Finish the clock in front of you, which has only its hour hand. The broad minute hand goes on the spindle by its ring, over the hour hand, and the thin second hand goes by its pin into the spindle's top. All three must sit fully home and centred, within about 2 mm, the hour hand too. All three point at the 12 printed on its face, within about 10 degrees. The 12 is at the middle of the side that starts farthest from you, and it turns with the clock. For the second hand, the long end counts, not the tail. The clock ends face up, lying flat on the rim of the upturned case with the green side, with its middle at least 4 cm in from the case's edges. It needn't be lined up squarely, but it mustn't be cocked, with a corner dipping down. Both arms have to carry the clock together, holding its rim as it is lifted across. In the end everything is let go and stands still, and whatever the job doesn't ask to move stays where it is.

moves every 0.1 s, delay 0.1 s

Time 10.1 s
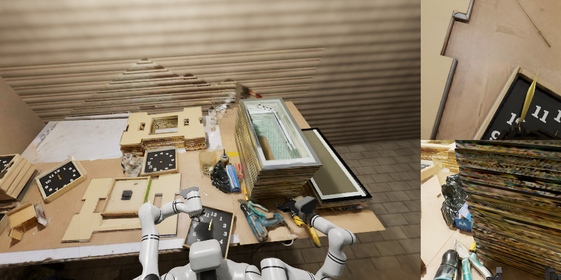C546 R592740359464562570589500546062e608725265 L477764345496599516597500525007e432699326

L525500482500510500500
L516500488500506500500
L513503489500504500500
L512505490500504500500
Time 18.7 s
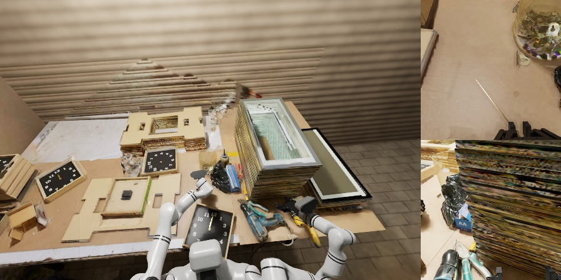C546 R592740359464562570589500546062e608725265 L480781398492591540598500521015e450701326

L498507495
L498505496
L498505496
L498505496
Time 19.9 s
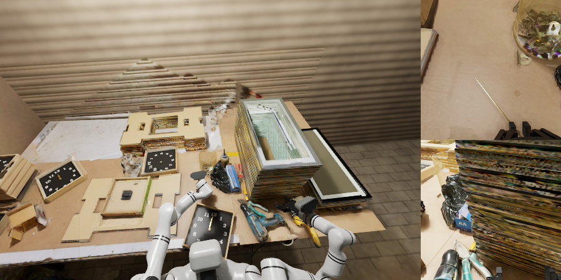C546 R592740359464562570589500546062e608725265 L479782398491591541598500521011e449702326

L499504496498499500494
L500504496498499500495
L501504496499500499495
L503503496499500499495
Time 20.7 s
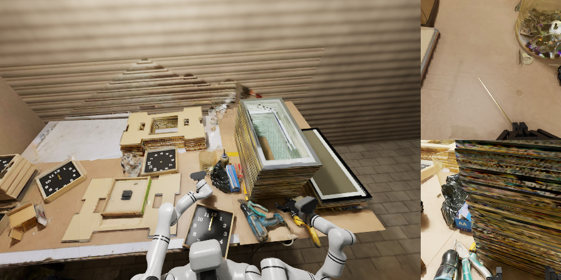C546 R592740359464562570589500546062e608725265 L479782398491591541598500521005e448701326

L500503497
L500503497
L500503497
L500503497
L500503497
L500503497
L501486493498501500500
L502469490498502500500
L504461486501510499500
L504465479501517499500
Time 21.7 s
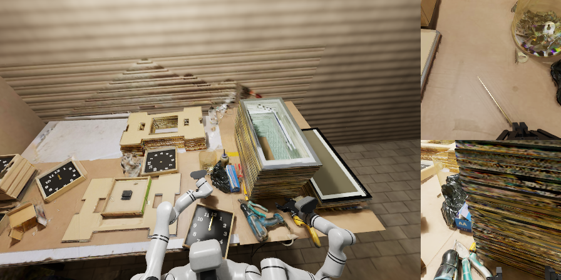C546 R592740359464562570589500546062e608725265 L482771392496591540599500510005e442698326

L501476471500518500500
L500482470501517500500
L500491478500512500500
L500493478500511500500
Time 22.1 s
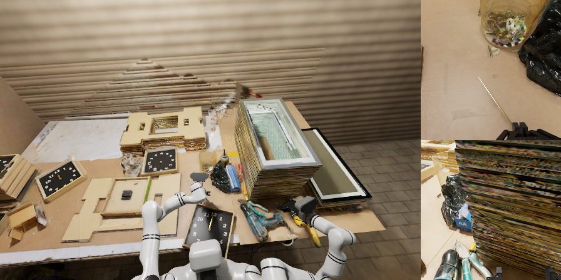C546 R592740359464562570589500546062e608725265 L483765382505591541599500488005e430695326

L503493471500515500500
L502496476499512500500
L501498477500511500500
L503498469500515500500e482508496
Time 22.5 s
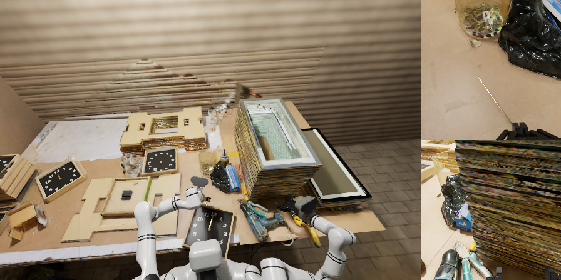C546 R592740359464562570589500546062e608725265 L486763371513591539595500469005e424695325

L503499475500512500500e486508497
L501501476500511500500
L503501469500515500500
L503501475499512499500
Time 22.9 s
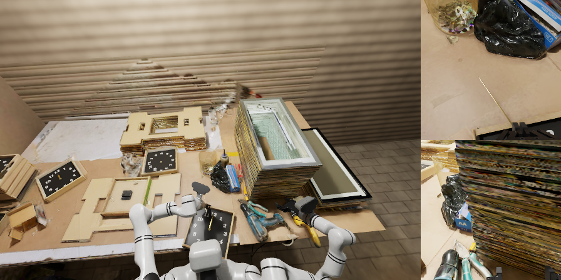C546 R592740359464562570589500546062e608725265 L488763361520591537588500453005e420697324

L503501476500512499500
L504500470500515500500
L503501474499511500500
L503501478500510500500
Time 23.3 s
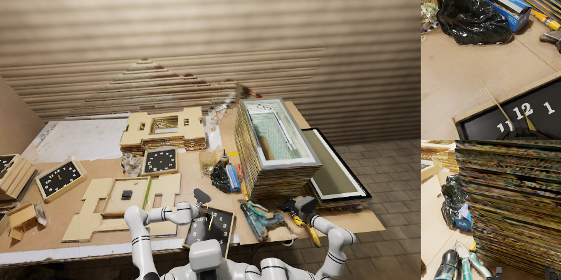C546 R592740359464562570589500546062e608725265 L490763351526591532578499438005e416698322

L504502475500513500500
L504502474500513500500
L502504480500508499500
L502505484500505499500
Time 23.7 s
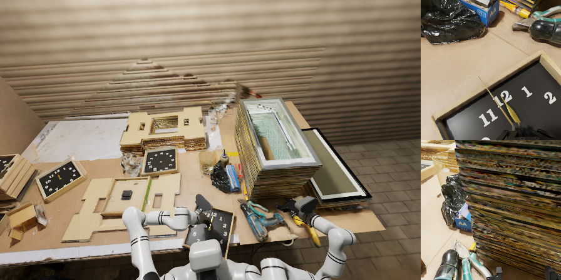C546 R592740359464562570589500546062e608725265 L492764341531591528567500426005e414699322

L501505488500504500500
L502504490500503500500
L501503491500502500500
L501503492500502500500
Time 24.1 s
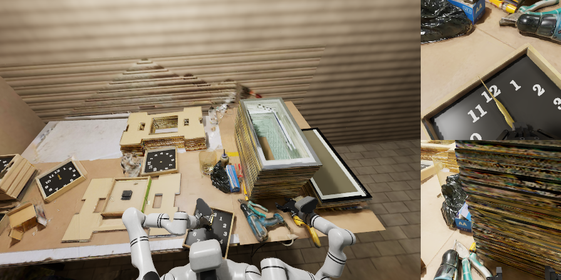C546 R592740359464562570589500546062e608725265 L493766337533591527563500423005e413700321

L501503493500503500500e501508500
L501503493e501508499
L500504492499502500500
L500502495
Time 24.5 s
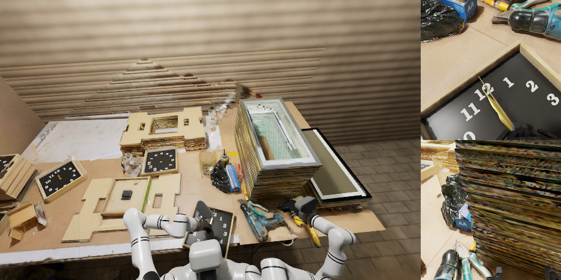C546 R592740359464562570589500546062e608725265 L493767334533591526561500421005e414702321

L499501498
hold
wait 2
L500503500500497500500
L501505501500495500500
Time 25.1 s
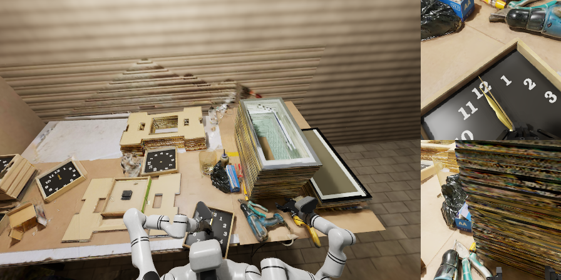C546 R592740359464562570589500546062e608725265 L493767334533591526562499422005e414702321

L501506500500496500500
L501506500
L500507500
L500507500
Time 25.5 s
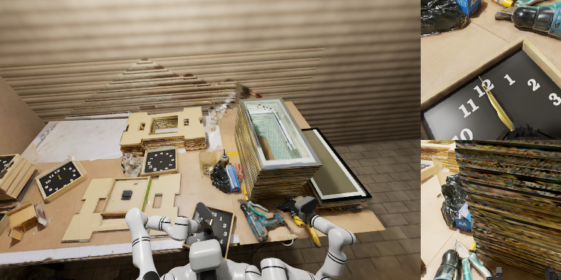C546 R592740359464562570589500546062e608725265 L493770334532591527565499424005e415704322

L500506499
L500505499
L500505499
L500505500
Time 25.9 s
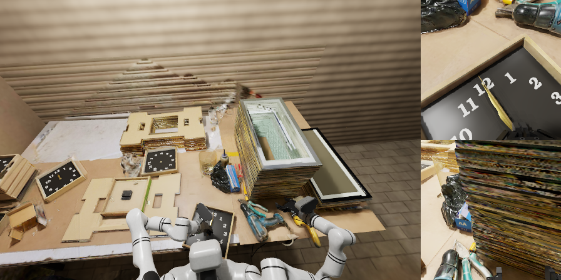C546 R592740359464562570589500546062e608725265 L493772334532591527565499424005e415705321

L500504500
L500504499
L500503499
L500500500
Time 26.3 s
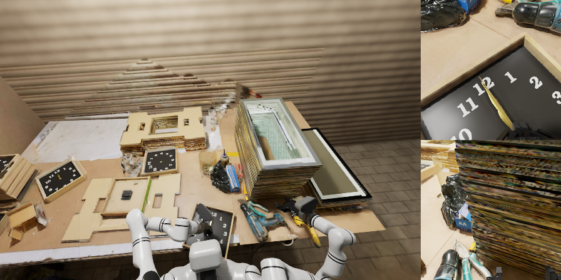C546 R592740359464562570589500546062e608725265 L493772334533591527565500424005e414706321

hold
hold
hold
hold
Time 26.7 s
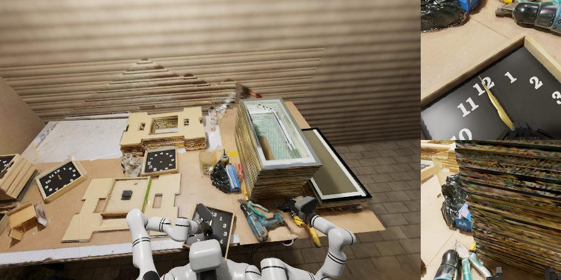C546 R592740359464562570589500546062e608725266 L493772334532591527565499424005e414706321

R493501500500497500478 L499499499500500500490
R485502500500494501478 L499498499
R481502500499492502485 L499498499500500500514
R481502500499493502500 L499498499500500500511
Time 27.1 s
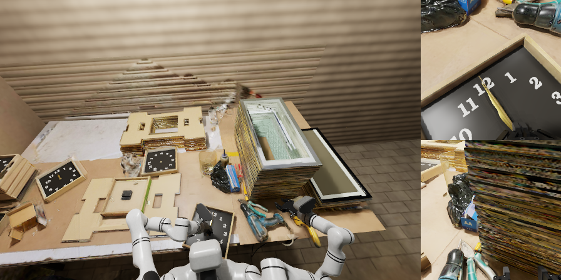C546 R587741359459562567586501552040e608726267 L493772334533591527565499424006e414705321

R482502501500493501500 L499493499500500500508
R481502500500492500500 L500489501
R481503500500492501500 L497483500497495501523
R481503500500493501500 L494479498494490502523
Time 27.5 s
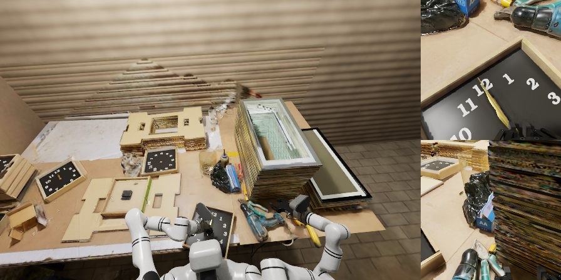C546 R579742359451562562579502561040e607726270 L492767333531592525569496428029e416702322

R481503500499493502500 L492483498492487503515
R481502500500492502500 L491490497491485504500
R482502501500492501500 L491494497490484505500
R481503500499493501500 L492495497491484505500
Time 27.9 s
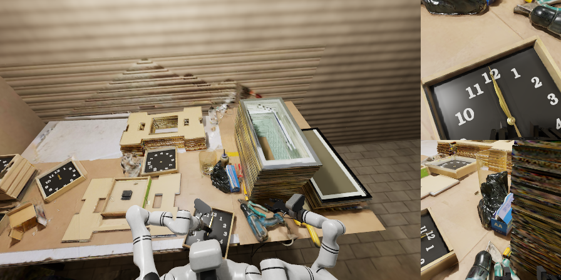C546 R572743359444561556572504569040e607727274 L489763332521596518583491446037e420696324

R481503500500493501500 L491496496491484505500
R481503500500492502500 L491497494491484506500
R481503500499492502500 L491498495492484506500
R481503500500493501500 L491499494493484507500
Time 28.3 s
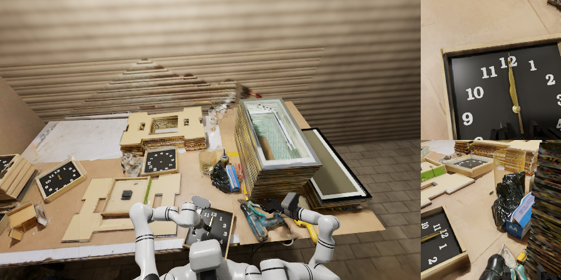C546 R565744358438561549565505576040e606728278 L485762329511599509595493469037e425692325

R481503500500493501500 L490499494494483508500
R481504500500492502500 L491499494494484508500
R481503500500492502500 L492500494495484508500
R481504500499493501500 L492500493496483509500
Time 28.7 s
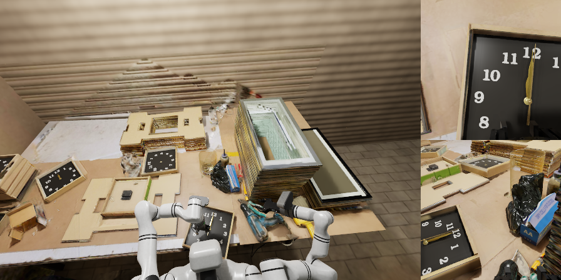C546 R559746358432560543558506582040e605728282 L481762327500600503600500491037e431690326

R481503500499493501500 L492500492497484509500
R482504500500492501500 L492499493497484509500
R482504500500492502500 L492500493498484510500
R482504500499493502500 L492500493499484510500
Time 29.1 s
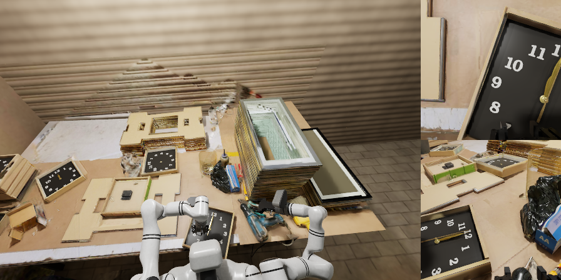C546 R550748358427559534547508588040e604729287 L478762324485599496597515518037e438687326

R481504500500493501500 L492500492501484510500
R481505500500492501500 L492500492502484510500e518488497
R482506500499493501500 L493500492502485510500e519486496
R483505500499493501500 L494498494503485510500
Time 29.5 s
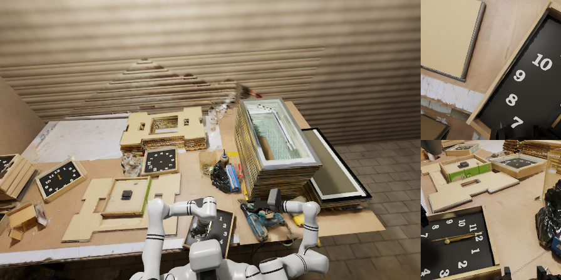C546 R543750358423558526538509592040e601730292 L474762320472596493587528541037e445685325

R482505499500492502500 L494499494505485510500
R482505500500493502500 L493500492505485511500
R482506500499493501500 L493500492506485510500
R482506500500492501500 L493500492507485510500e518490493
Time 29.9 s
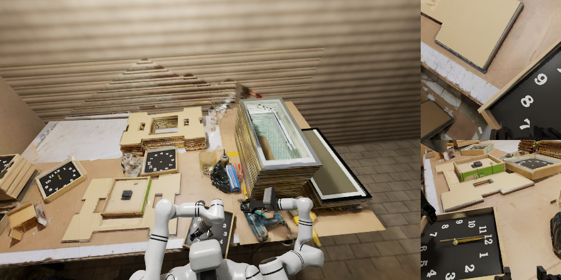C546 R536752357420557518528510595040e599731297 L471762317460591492569536563037e453682324

R482506500500492501500 L492500492507486510500e519489492
R482507500499493501500 L495499494508486509500
R483507500499493501500 L494500493509487509500
R483507499499493502500 L493500492510487509500
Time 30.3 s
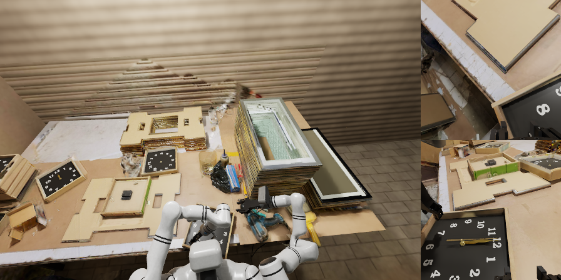C546 R530755357418556509518511598040e595731302 L468762314450586493549535580037e460680321

R483507499500493502500 L493500492510487509500
R483508499500492501500 L493500493510487509500e519494490
R483508500499495501500 L494500493510489508500e519492489
R485507500 L497500495510491506500
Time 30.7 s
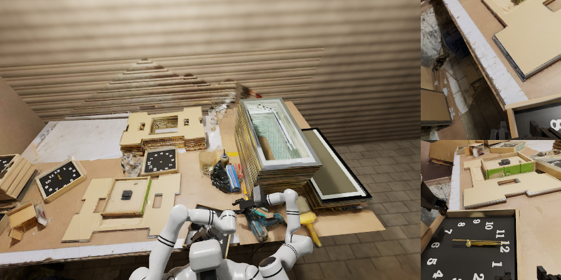C546 R524758357416555502510511599040e592732305 L465762312441581494530528591037e465680319

R488506500 L497500496508493505500
R493503500 L498500497504496503500
R494503500 L498500498503497502500e508491492
R494504500 L497500498504496503500e509490491
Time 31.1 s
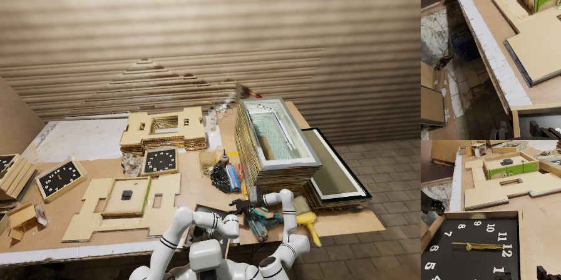C546 R521759357416555502510512599040e590734306 L464763310437577496521522595037e469678316

R493504500 L500499499505496502500
R494504500 L499499498504497502500
R494504500 L498500498504497502500
R494504500 L498500498504496502500
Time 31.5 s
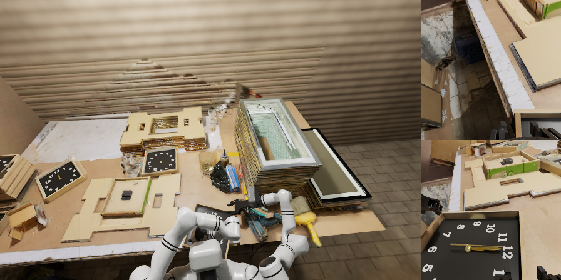C546 R518761357416555502510512599040e589735306 L463762309435576497515517597037e472676314

R495503500 L498500498503497502500
R497501499 Le505495495
Le504495495
L502499501
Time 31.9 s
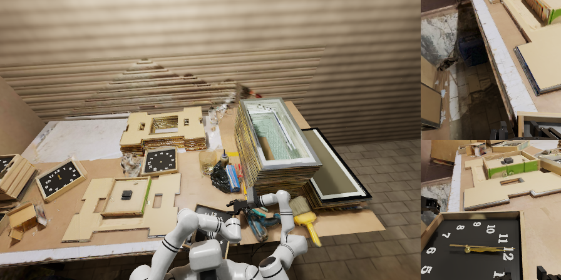C546 R517761357416555502510511599040e589735306 L463762309434575497513516598037e473676314

hold
hold
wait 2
R500508500 L499509500
R500514501 L499515500
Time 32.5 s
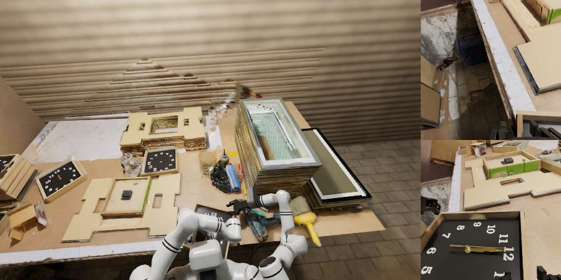C546 R517762357416554502510511599040e588736306 L463763309434575497513515598037e473676313

R500516501 L500517500
R500512501 L500514500
R500510500 L500512500
R500508500 L500509500
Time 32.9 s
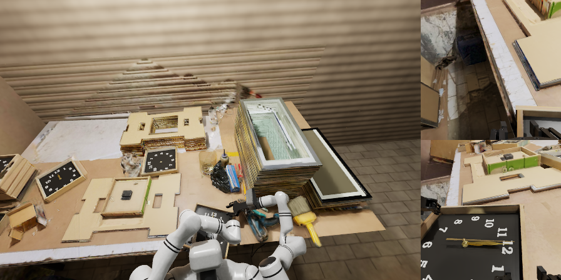C546 R517768357416555502510512599040e587737305 L463769309434575497513515598037e474679314

R500507500 L500507500
R500506500 L500507500
R500506500 L500507500
R501506500 L500507500
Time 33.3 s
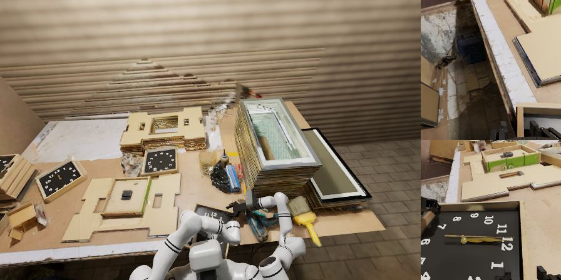C546 R517770357416555502510512599040e587738304 L463771309434575497513515598037e475681314

R501506500 L500506500
R500504500500499500460 L500504500500500500462
R500501500500499500460 L500502500500500500462
R500500500500500500473 L500501500500500500475
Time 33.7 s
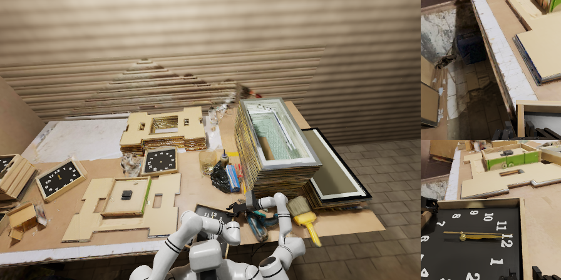C546 R517772357416555502510511599012e587738304 L463773309434575497513516598013e475682314

R500499499500500500489 L500501500500500500487
R500499499500499500489 L500501500500500500487
R500500499500499500489 L500501500500500500487
hold
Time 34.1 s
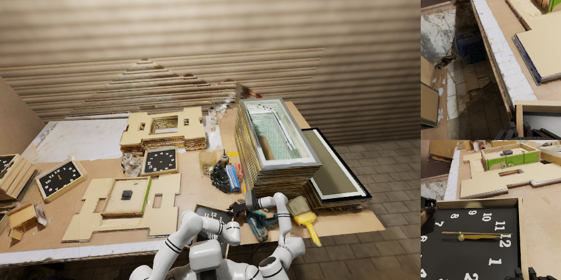C546 R517772357416555502510511599012e586738304 L463773309434575497513516598013e475682314

hold
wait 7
R496487503 L495489505
R492475507500501500490 L490476511
R487475514501503500490 L482477522501503500490
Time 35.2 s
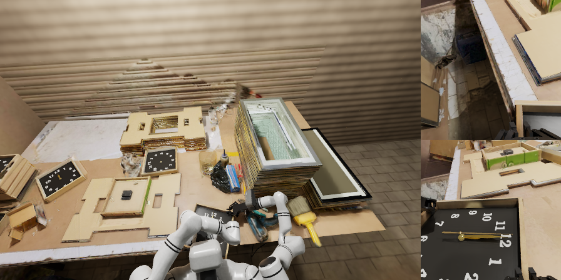C546 R516767359417555502511512599012e586737306 L461768311434575497515517597013e471679315

R484483517501505501490 L477485528501504500490
R483488518501505501490 L474490531501504500490
R486491513501503501490 L481492521501502500490e478500512
R485493513501503501490 L480495521502502501490e477504512
